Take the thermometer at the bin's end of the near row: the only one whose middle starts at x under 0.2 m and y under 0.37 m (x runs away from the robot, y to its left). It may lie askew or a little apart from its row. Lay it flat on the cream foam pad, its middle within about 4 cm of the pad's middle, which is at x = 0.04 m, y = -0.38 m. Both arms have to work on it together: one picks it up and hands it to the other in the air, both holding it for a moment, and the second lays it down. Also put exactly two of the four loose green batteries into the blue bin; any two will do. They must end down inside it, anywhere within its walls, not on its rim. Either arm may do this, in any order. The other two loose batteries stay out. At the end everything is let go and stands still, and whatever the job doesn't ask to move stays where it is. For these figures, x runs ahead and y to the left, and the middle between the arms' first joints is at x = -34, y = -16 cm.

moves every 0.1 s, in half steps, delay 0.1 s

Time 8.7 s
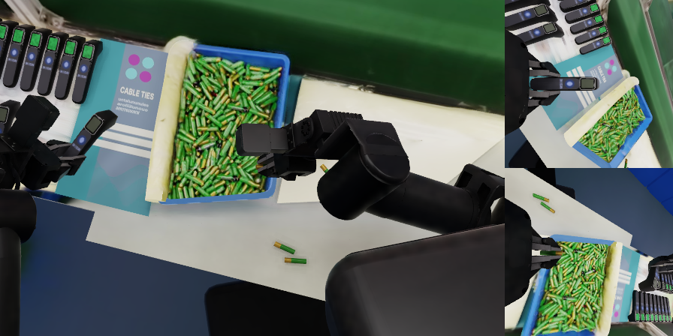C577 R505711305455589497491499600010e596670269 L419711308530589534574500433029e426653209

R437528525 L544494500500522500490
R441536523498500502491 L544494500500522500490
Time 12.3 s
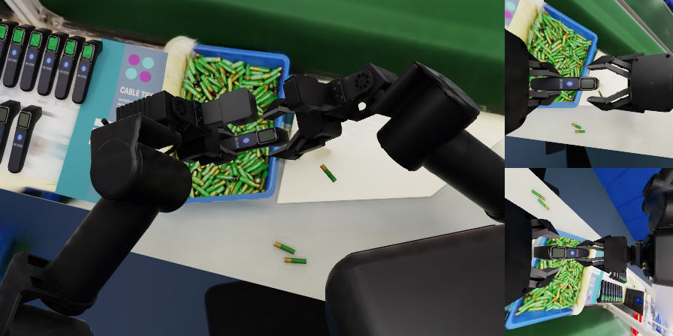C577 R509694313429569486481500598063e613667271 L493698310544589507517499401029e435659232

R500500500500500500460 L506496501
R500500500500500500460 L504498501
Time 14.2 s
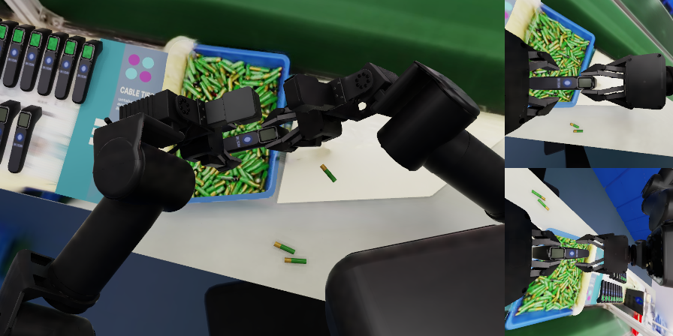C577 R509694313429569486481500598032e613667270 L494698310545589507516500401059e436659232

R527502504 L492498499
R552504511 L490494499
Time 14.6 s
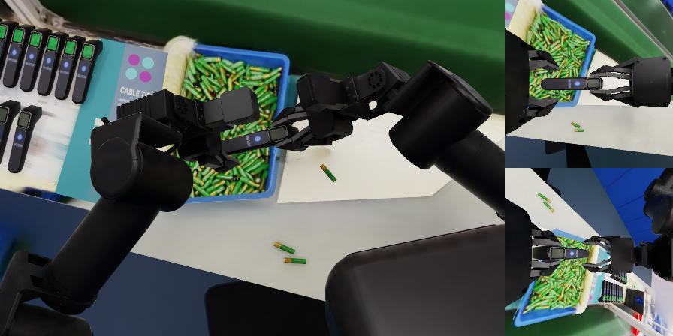C577 R518695315429569486480500598032e619666268 L493697310545589507516499401059e434658232

R573506514 L500504486501502504500
R573506514 L512516470501510506500
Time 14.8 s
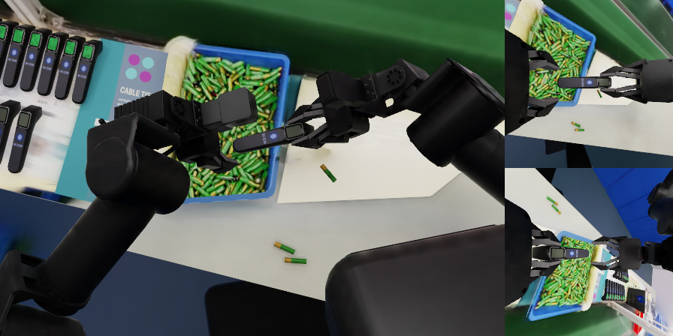C577 R524696316429569486480500598032e624665267 L493697309544589507515500401059e433657231

R575508514 L518524459501512508500
R573510516 L521528450499514510500
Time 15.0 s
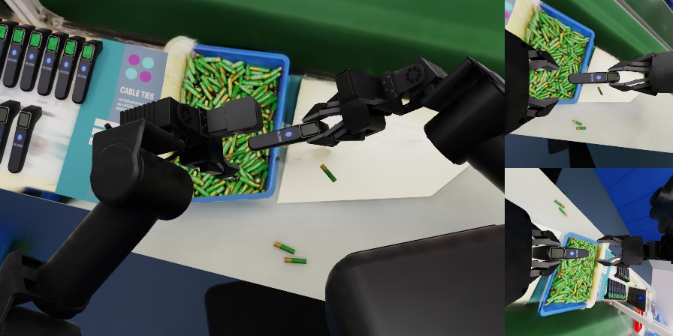C577 R531696317429569486480500598032e629663265 L495699305542590506511501401059e432657230

R575516516 L521528449499514510500
R575518514 L521528449499514510500
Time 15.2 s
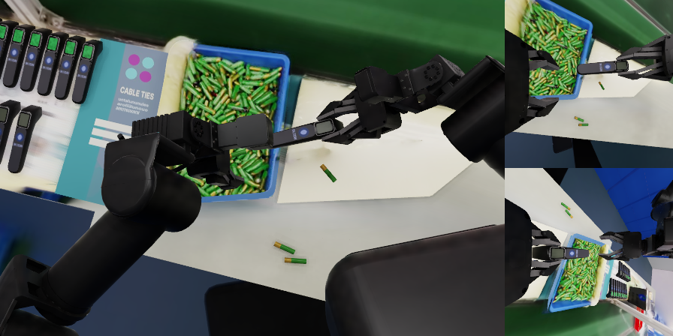C577 R538698319429569486480500598032e633662263 L497701300539592504506502400059e432657229

R575520514 L521530450499514510500
R573522514 L521530450499516510500
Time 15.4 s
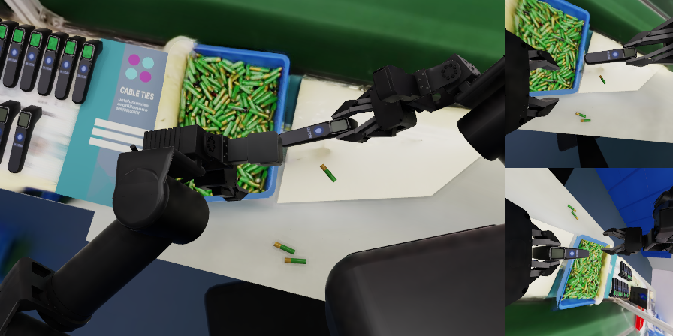C577 R545699320429569486480500598032e637660261 L499704296536593502501502400059e432657228

R571522514 L521530450501516510500
R571526514 L521530450501516510462
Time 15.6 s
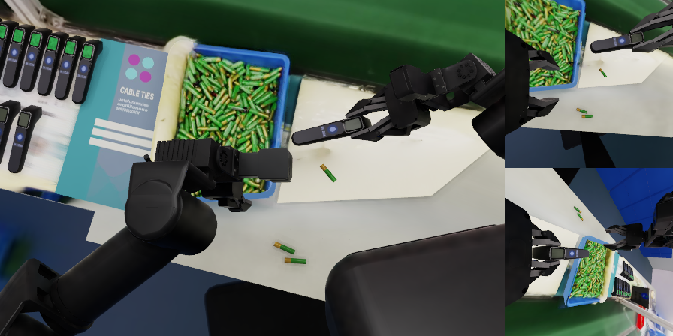C577 R552701321429569486480500598032e640658259 L501707291533595501495503400059e432657227

R571526514 L521532450499516510462
R570530512 L519530453499518510473
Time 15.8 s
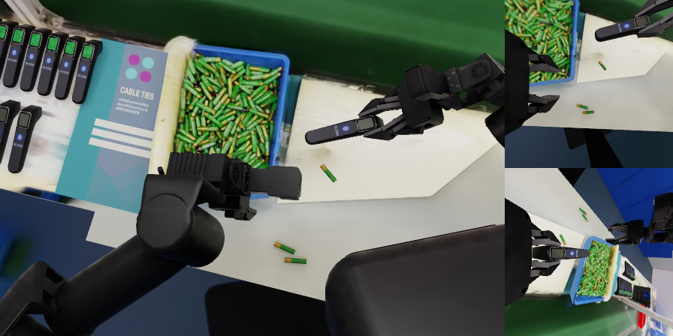C577 R558704322429569486480500598032e642657258 L504710286529596500490503401031e432658226

R568530512 L520528455499518510491
R568532512 L517524461501516510500
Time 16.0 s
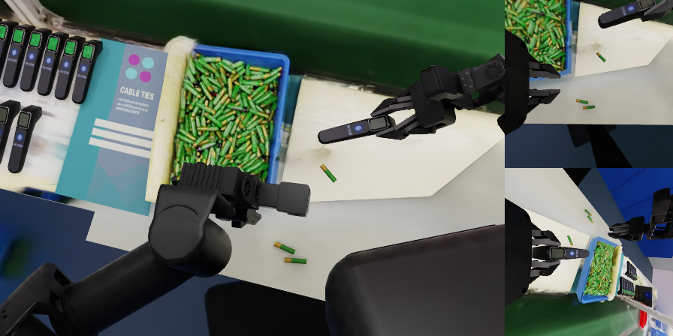C577 R565707324429569486480500598032e644656257 L505713282525597498483503401023e432658226

R566534513e505500489 L515522465501514510500
R562534511e501502492 L514520472499512508500
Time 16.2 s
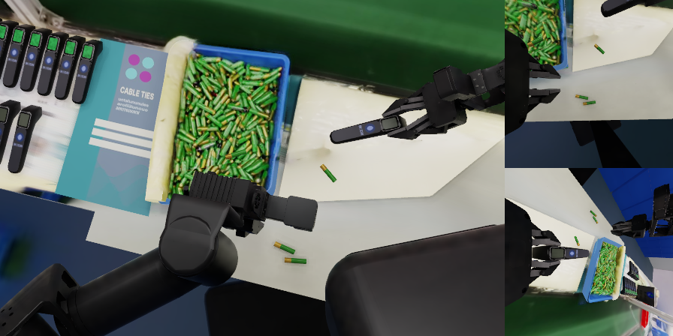C577 R571710325429569486480500598032e645656256 L507715279522598498478503402022e433658226

R554532510 L513518476499512506500
R544528510 L510516482501510506500
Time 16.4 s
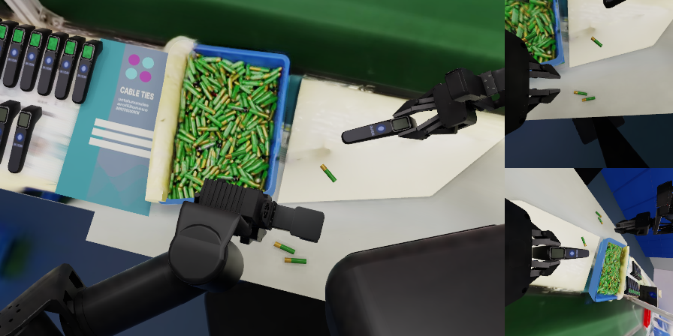C577 R576714326429569486480500598032e645656256 L508717276520598497474502403022e434659227

R535526507 L508514485501508506500
R523524507 L506512487501508506500
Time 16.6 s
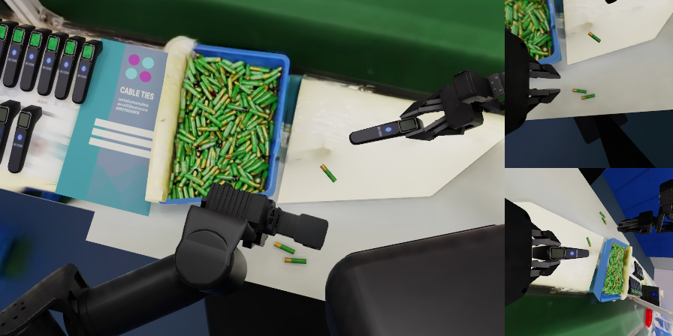C577 R580717326429569486481500598032e645656256 L509718275517598497471502404022e434659227

R517524506 L504510487501508504500e500496514
R508520503 L505510489501506504500e498494514
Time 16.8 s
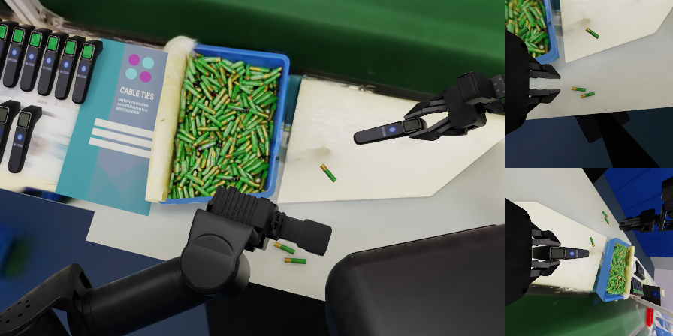C577 R582719327429569486481500598032e644656256 L510719273516599496469501405022e434659228

R507518503 L501508494501504504500
R502514502 L501506496501504504500
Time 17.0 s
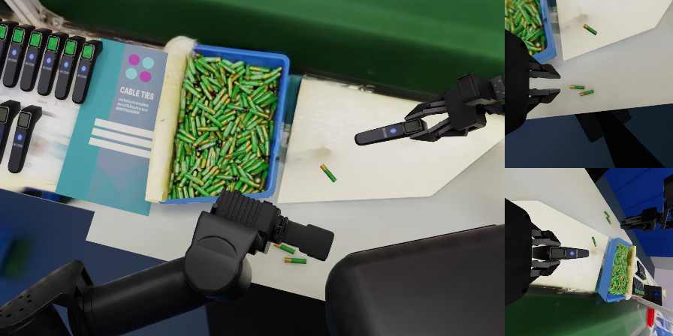C577 R583721327429569486481500598032e643657257 L510720272515599496467501406022e434659229

R502512502 L501506496501504504500
R500510502 L503506495501504504500
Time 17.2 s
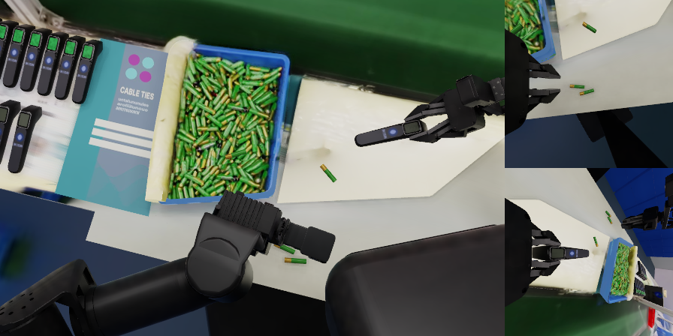C577 R583723327429569486481500598032e643657257 L510721272513599496466501406022e435659229

R500508502 L503506495500504502500
R498508502 L501506496500504502500
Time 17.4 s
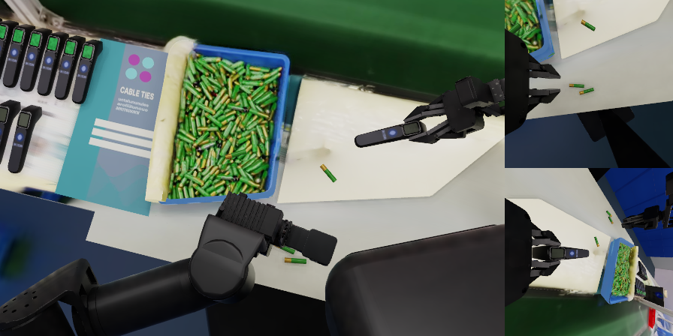C577 R583724327429569486481500598032e642658257 L510721271512599496464501407022e435659230

R498508502 L501506496500504502500
R498508502 L501506496501504504500
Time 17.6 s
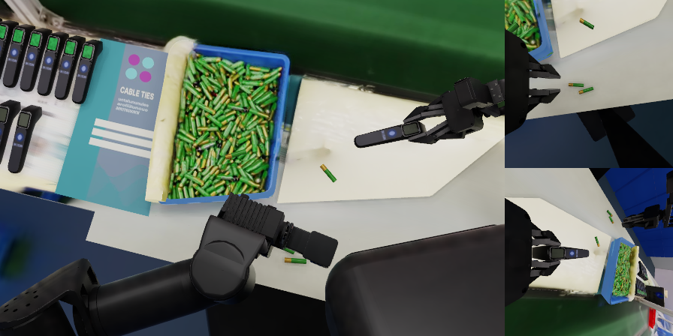C577 R583725327429569486481500598032e642658257 L511722271512599496463500407022e435660230

R500508502 L501506496e500494516
R500506502 L502506498500504502500e498492516
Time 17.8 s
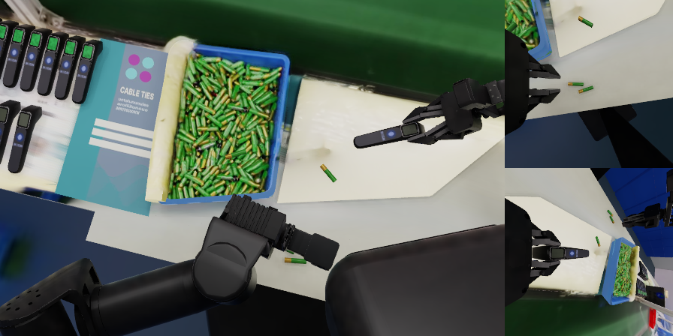C577 R583726327429569486481500598032e641658257 L511723270511599495462500407022e435659231

R500506502 L500502502
R499502504
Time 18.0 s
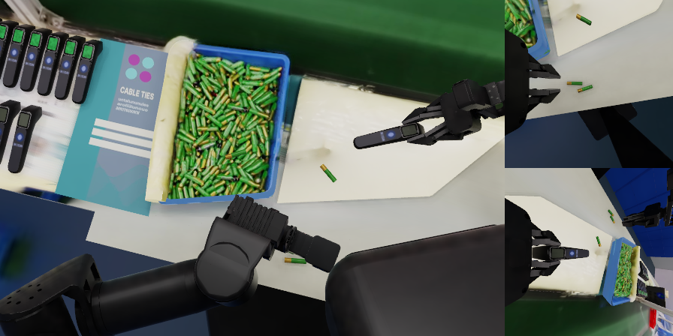C577 R583726327429569486481500598032e641658258 L511723270510599496461500408022e435659232

hold
hold
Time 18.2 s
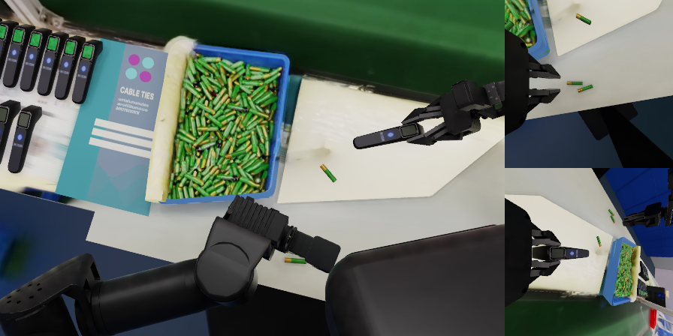C577 R583726327429569486481500598032e641658258 L511723270510599496461500408022e435659232

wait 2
R500500500500500498530 L506506499
R500500500500500498530 L512514496
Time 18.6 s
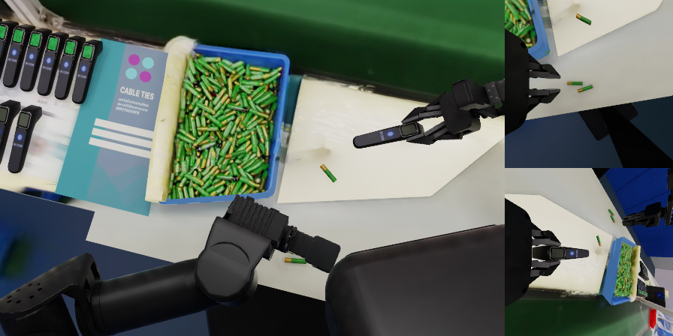C577 R583727327429570486481501598034e641658258 L511723270510599496461500408022e436659232

R500498500502500500527 L523528491
R502500500500500500509 L532540485
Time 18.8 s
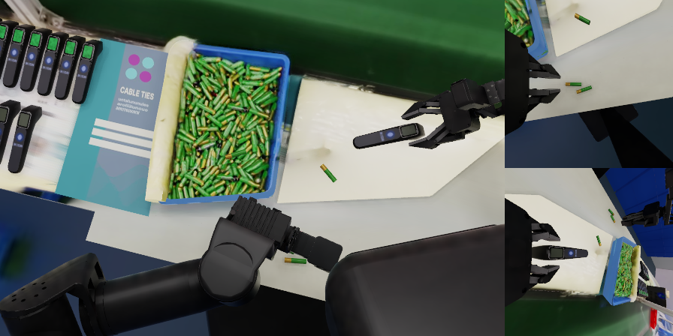C577 R583726327429569486481500598060e641658258 L513725270510599497461501408022e438661232

L524544486
L513544490
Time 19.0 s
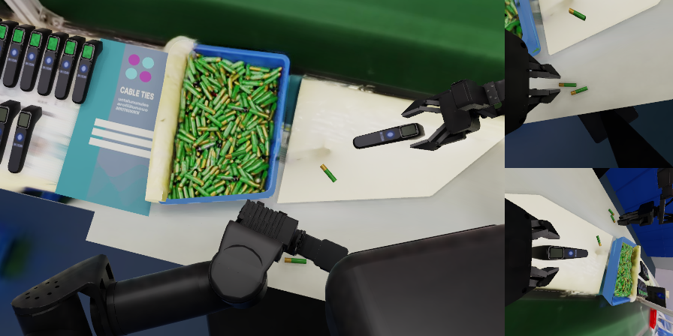C577 R583726327429569486481500598061e641658258 L516730269510599497461501408022e440662232

L503534493
L501524494
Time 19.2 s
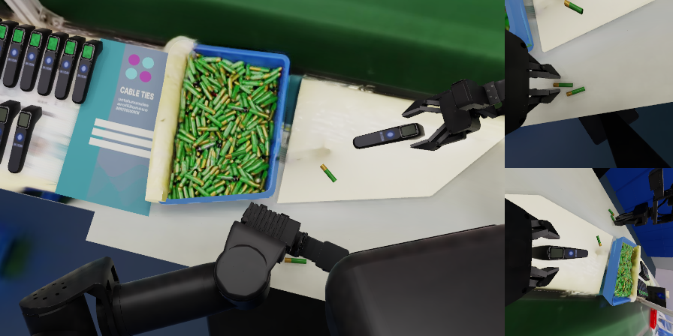C577 R583726327430570486481500598061e641658258 L516733269510599496461501408022e441663231

L501512496498500500478
L500506498498500500478
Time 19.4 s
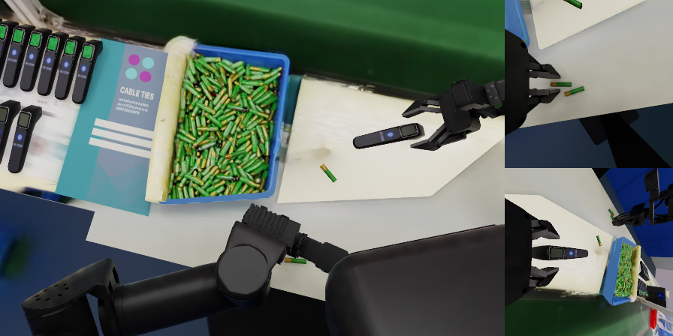C577 R583726327429570486481500598061e641658258 L516735269510599496461501408013e441664231

L500502498498500500487
L499502496500500500491
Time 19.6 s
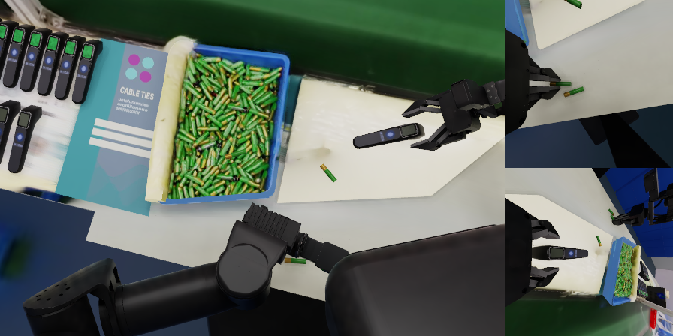C577 R583726327429570486481500598061e641658258 L517735269510599496461500408010e441664231

L499502496500500500491
L499502496500500500491
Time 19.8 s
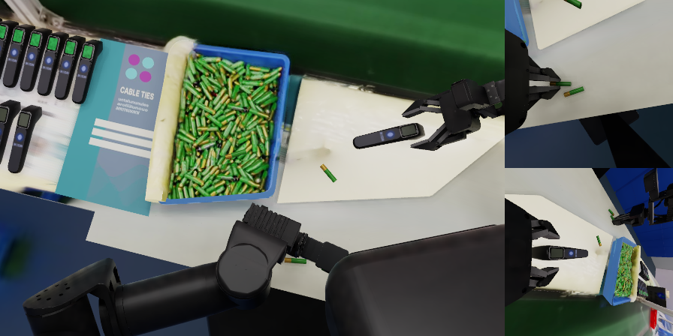C577 R583726327429570486481500598061e641658258 L517735269510599496461501408010e441664231

R502482500 L497488496
R504464501 L497472496
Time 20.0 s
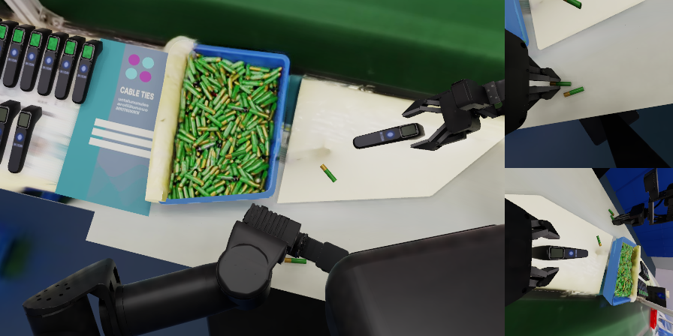C577 R583725327430569486481501598061e642658258 L517734268510599496461500408010e441664231

R521428505 L496442503
R537402507 L495418509
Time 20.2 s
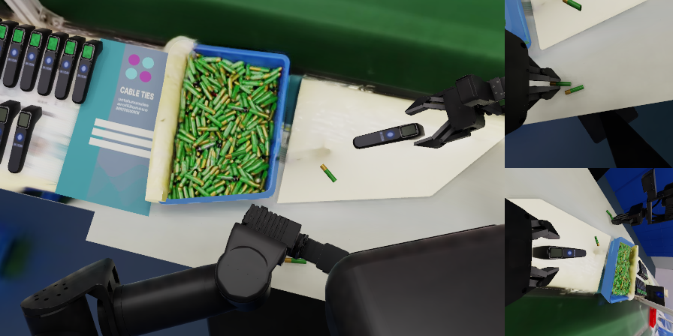C577 R584719327429569485481501598061e645655257 L516729268510599495461499408010e440663232

R544416510 L497430510
R537444507 L497452510
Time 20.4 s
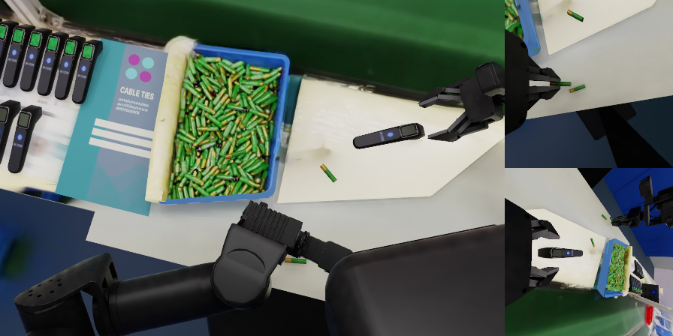C577 R589709329429569486481500598061e648652256 L516722268510599496461500408010e439661234

R518476499 L497476507
R506492499 L497490507e496492515
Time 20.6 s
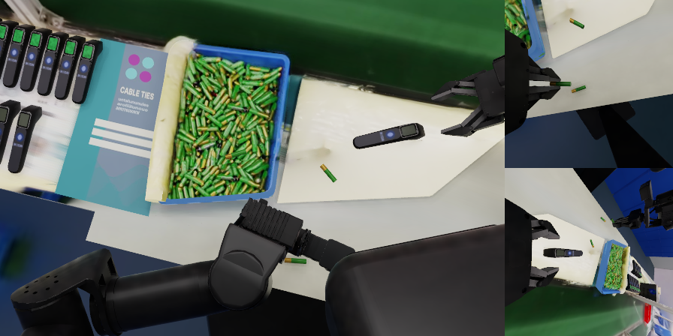C577 R592706329430570486481500598061e650650256 L516719269510599496461500408010e439660235

R497500496 L499498504e497494510
L498498502
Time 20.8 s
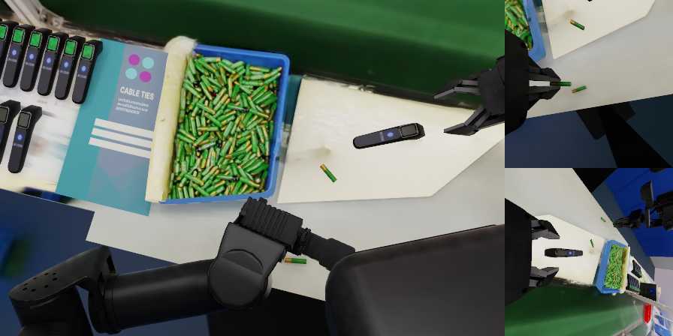C577 R592706329430570486481500598061e651650256 L516719269510599496461500408010e438660236

hold
hold
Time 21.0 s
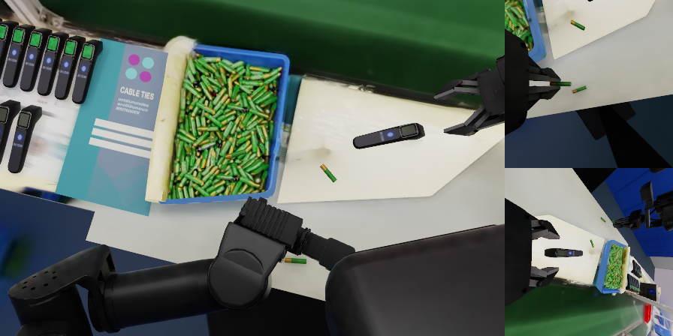C577 R592706329430570486481500598061e651650256 L516719269510599496461500408010e438660236

hold
hold
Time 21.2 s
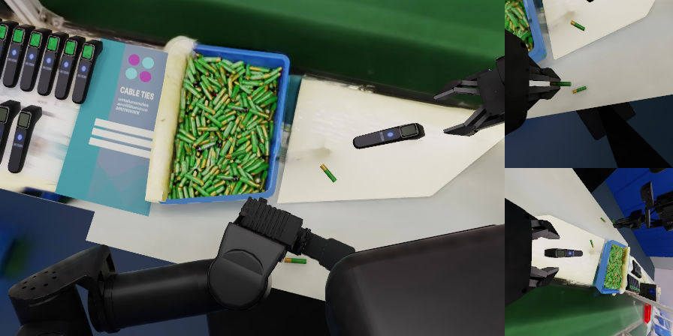C577 R591706329430570486481500598061e651650256 L516719269510599496461500408010e438660236

L493492507
L486484516
L472476532
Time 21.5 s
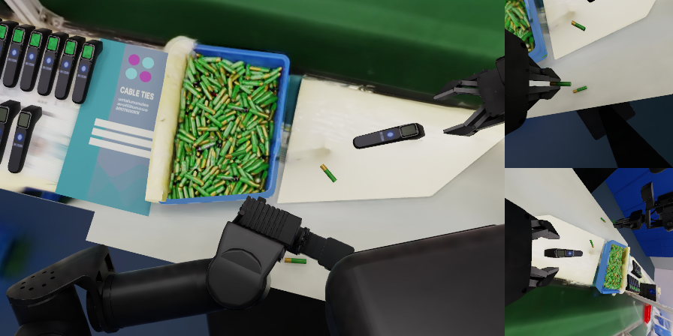C577 R591706329430570486481500598061e651650256 L515718270510599496461500408010e437659236

L462472544
L455476553e469460521
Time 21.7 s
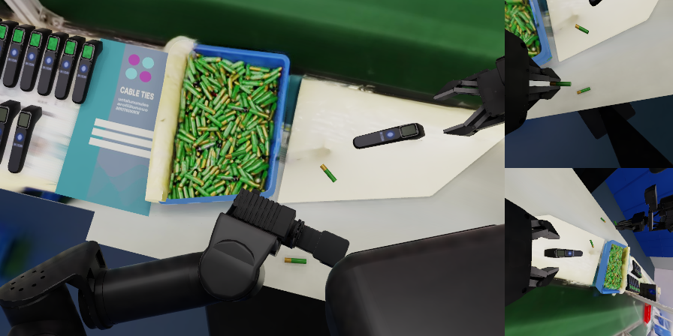C577 R591706329430570486481500598061e651650256 L511715273510599495460499408010e435656237

L454482557e470460518
L450486560
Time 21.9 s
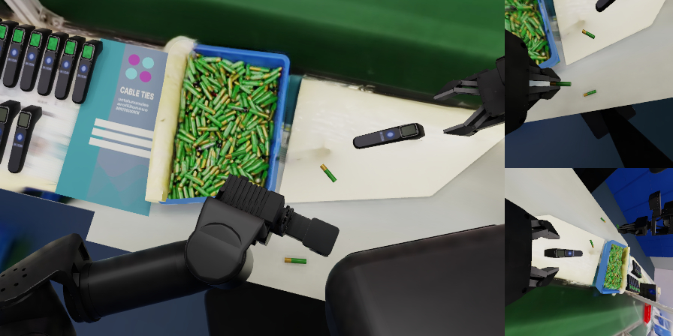C577 R591706329430570486481500598061e651650256 L507714278511599495460499408010e432653238

L450492558
L451496555
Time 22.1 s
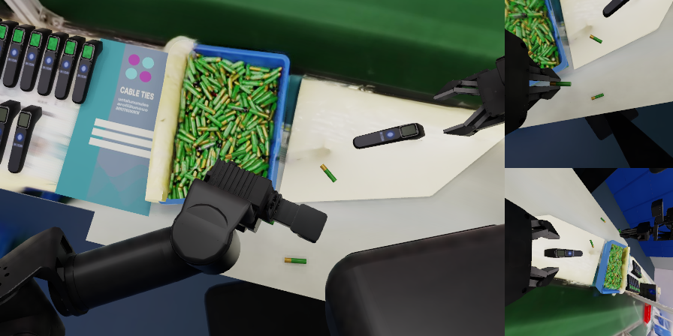C577 R591706329430570486481500598061e651650256 L502713283510599495460500408010e429650239

L451498555
L452498557
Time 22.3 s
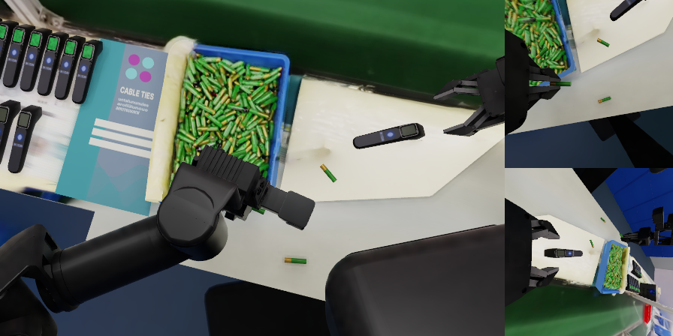C577 R591706329430570486481500598061e651650256 L498713288510599495460500408010e428648239

L449498556
L449500556
